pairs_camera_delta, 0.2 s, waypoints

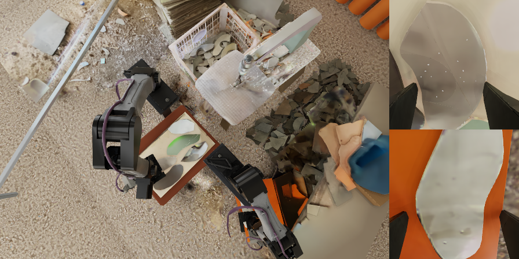R 310 481 1159, 2 26 96, -99 13 -2, 87. L -172 175 913, -14 24 96, -53 -84 13, 61. Camera 747, 0 -18 -98

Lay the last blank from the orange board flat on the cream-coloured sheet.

R: position x=-1 y=+0 z=+6 rotation rx=-1.2 ry=+0.1 rz=-0.2 grip=+1 | L: position x=+0 y=-2 z=+0 rotation rx=+0.3 ry=-0.2 rz=+0.0 grip=-41
